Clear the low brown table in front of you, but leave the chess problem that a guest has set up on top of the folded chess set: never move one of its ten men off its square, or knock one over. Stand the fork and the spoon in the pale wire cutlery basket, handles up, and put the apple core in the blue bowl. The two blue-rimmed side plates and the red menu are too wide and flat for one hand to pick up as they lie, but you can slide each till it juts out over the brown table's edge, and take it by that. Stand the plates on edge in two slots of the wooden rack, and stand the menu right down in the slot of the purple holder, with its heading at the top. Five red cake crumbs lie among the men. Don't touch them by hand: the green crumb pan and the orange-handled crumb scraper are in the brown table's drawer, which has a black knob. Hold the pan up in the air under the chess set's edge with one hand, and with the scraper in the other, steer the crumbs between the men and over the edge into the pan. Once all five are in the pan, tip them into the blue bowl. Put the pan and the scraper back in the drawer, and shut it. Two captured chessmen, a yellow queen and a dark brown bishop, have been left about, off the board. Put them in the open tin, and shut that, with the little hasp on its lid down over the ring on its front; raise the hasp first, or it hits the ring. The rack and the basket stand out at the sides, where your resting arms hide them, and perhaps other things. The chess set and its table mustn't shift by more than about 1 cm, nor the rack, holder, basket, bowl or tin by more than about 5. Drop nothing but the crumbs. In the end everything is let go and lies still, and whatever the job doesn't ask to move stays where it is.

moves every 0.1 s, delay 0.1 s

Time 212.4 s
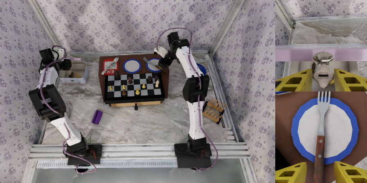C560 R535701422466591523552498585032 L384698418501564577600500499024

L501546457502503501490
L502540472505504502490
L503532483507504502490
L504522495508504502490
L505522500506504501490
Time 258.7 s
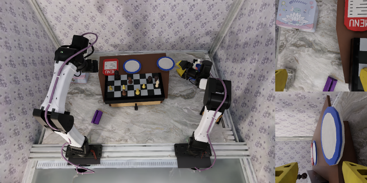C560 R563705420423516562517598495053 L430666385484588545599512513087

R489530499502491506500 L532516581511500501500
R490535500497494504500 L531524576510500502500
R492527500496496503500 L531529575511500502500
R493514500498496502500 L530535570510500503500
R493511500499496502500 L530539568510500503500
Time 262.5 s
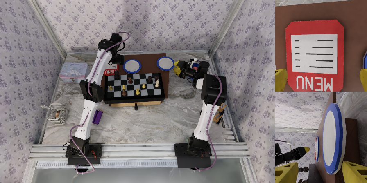C560 R558710425416508554511599504052 L457704425486592537599513507087

R495509524495503502500 L499529489491499501500
R494508525495503502500 L499526492493499501500
R496508518495503501500 L501515497497499499500
R500500500500500500500 L500500500500500500500
R500500500 L500500500
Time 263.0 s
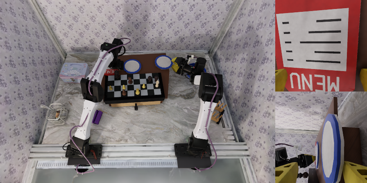C560 R556710432415507553511599504052 L455712421482595526598517505087

hold
hold
L498516495495500502500
L497523493493500502500
L498523494493500502500
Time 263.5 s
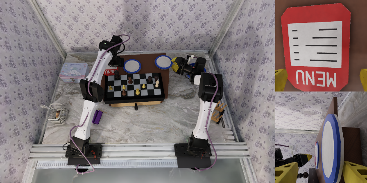C560 R556710432415507553511599503052 L456708422484594530599515506087

L499514497496500501500
L501504502
L501504502
L501504502
L500504501
L500505501
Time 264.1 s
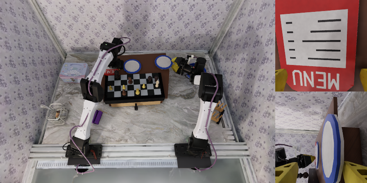C560 R556710432415507553511599503052 L455710420483595527599516505087

L500507500
L500507500
L500505500
hold
hold
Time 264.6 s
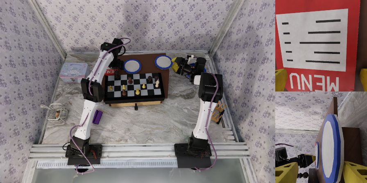C560 R556710432415507553511599503052 L456712421483595526598517505087

hold
hold
hold
hold
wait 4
R500502499499501500527 L500498500501500500500
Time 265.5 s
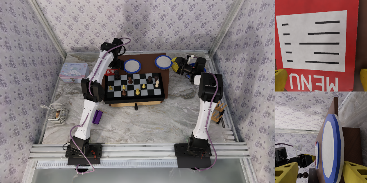C560 R556710432415507553511599504052 L456712421483595526599516505087

R501502499498501499527 L500496501
R501503499498502499515 L500496502503500500500
R501502499497502498500 L500495503505499500500
R501502499496502498500 L499496503505499500500
R501500499496502498500 L499494504507499499500
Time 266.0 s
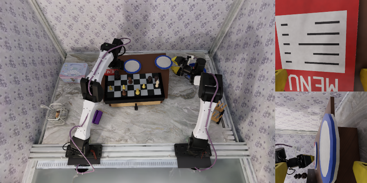C560 R556712432416508554512599503079 L456713421483595527599516505087

R499498501497502498500 L499495504507499500500
R498495504 L499495505507499500500
R496493506 L499495505506499500500
R495492508 L499496505506499500500
R493490510 L498498503505499501500
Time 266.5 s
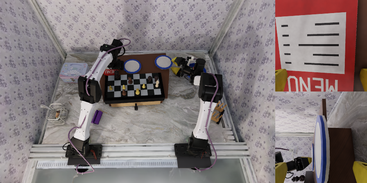C560 R557714432418511556513599499079 L456713421484594530599514506087

R492489512 L498499502504499501500
R492491513 L498499502504499501500
R492495512 L498499502503499501500
R493499511 L494499501502498501500
R493502510 L491499501
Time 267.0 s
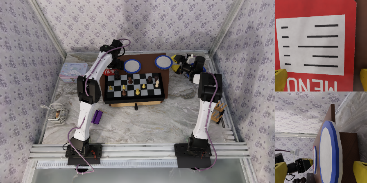C560 R555710435418510556514599502079 L456713422485593532599514506087

R493505509497499500500 L489499501
R494506508497499500500 L490499500
R495506507496499501500 L487499500501500502500
R495506506497499501500 L485499499
R495505505497499500500 L483499499500500502500
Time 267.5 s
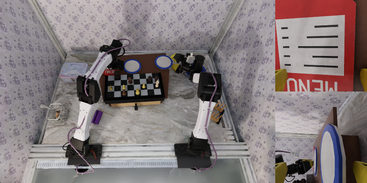C560 R555710437418510556514599503079 L456713422486593533599513505087

R495504504497499500500 L481499497499501502500
R495503504497499500500 L479499496
R495502505 L480498495498502502500
R496503504 L480498494498502503500
R497504502 L480498493498503503500
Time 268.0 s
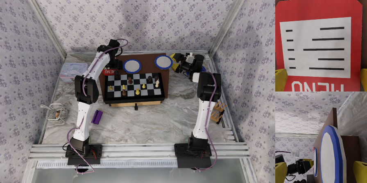C560 R554710438417510555514599502079 L453713423488593533599512503087

R499504500 L480498492498503503500
R500503500 L479498492498503503500
L479498492498503503500
L480498492498503503500
L480498492498504503500
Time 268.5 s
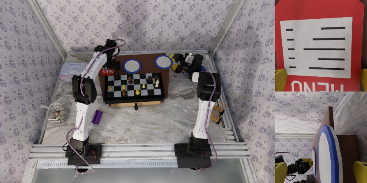C560 R554712438417512555514599499079 L450713422489594533599512498087

L479498492498504503500
L480498491498504503500
L480498491498504503500
L480498491498504503500
L481498491498504503500
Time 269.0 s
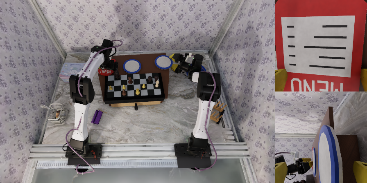C560 R554712438417512555514599500079 L446713422491594533599512492087

L481498490498503503500
L480498490498503503500
L481498490498503503500
L480498490497502504500
L480498491498502503500
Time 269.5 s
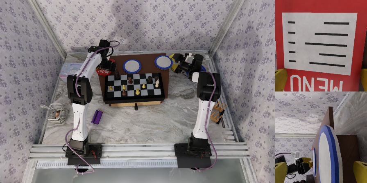C560 R554712438417512555514599500079 L443713421493594532598512487087

L481498491498501503500
L480498490498500503500
L479498490497499503500
L480498490497499504500
L482498491498499504500
